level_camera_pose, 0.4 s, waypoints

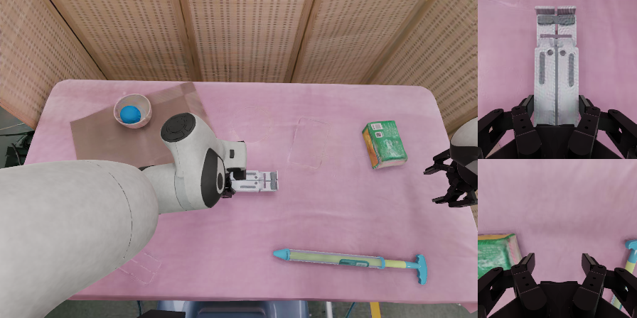R 523 637 182, -8 100 -2, 1 -1 -100, 68. L -16 708 219, 28 96 -1, -1 0 -100, 61. Camera 762, 1 93 37, 100 -1 0
R631659296492600498501499400068 L496677305528596499499500400061

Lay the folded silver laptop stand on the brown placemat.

R636662315487599499505499400068 L497683306526597499500499400021
